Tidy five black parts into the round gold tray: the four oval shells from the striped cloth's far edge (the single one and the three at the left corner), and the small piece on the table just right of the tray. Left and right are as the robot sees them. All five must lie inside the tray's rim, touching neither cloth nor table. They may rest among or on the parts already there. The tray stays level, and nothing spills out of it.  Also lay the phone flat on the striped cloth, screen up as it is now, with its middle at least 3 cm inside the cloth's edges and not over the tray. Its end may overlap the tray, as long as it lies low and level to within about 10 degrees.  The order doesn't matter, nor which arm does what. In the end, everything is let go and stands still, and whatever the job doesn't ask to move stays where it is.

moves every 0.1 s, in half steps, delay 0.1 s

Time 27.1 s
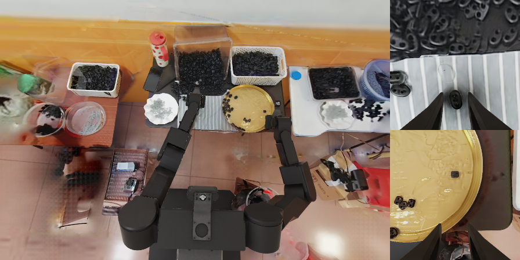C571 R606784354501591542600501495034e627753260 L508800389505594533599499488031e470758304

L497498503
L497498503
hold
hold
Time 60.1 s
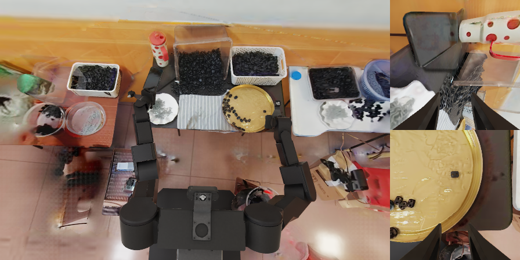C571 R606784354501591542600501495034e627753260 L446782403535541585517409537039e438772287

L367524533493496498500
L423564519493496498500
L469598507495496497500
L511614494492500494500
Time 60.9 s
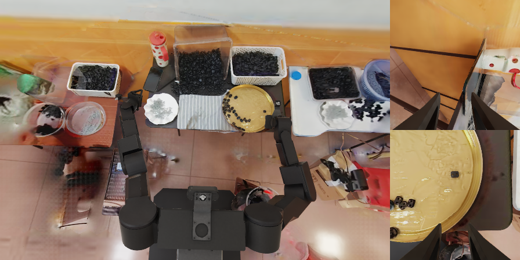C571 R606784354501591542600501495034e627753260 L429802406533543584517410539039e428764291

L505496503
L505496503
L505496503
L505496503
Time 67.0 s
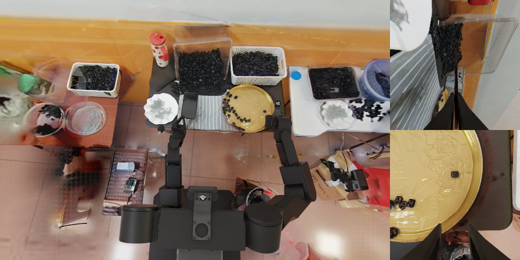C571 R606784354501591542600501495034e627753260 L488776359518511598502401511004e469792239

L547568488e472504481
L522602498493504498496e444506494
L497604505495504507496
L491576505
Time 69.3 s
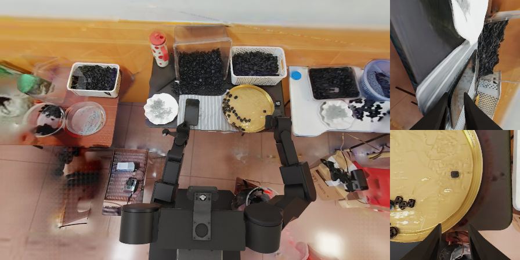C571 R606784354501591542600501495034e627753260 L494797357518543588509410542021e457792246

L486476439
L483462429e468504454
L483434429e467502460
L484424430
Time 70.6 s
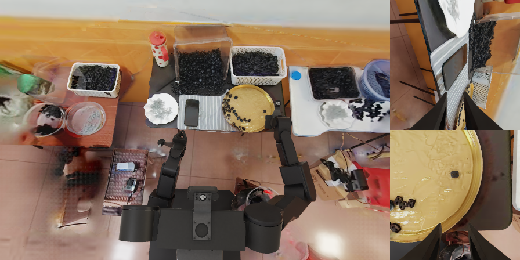C571 R606784354501591542600501495034e627753260 L490785340518542589509409542021e453793236

hold
hold
hold
hold
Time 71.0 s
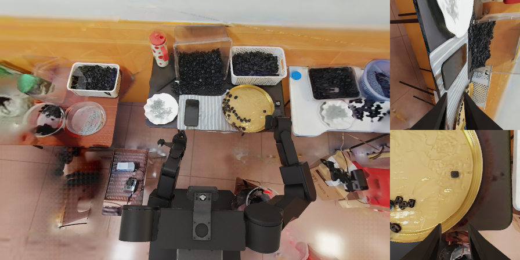C571 R606784354501591542600501495034e627753260 L490785340518542589509409541021e453793236

hold
hold
hold
hold
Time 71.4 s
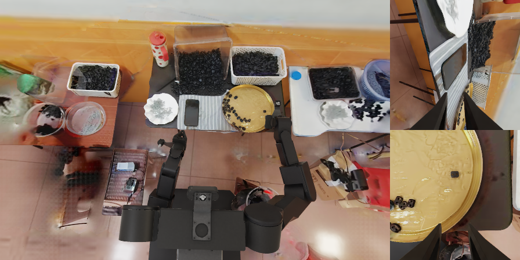C571 R606784354501591542600501495034e627753260 L490785340518542589509409541021e453793236

hold
hold
hold
hold
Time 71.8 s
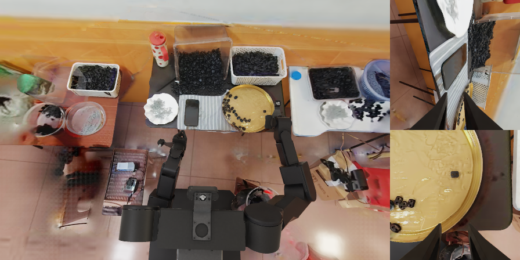C571 R606784354501591542600501495034e627753260 L490785340518542589509409541021e453793236

hold
hold
hold
hold
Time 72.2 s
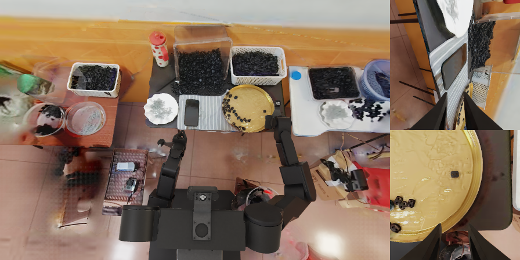C571 R606784354501591542600501495034e627753260 L490785340518542589509409541021e453793236

done
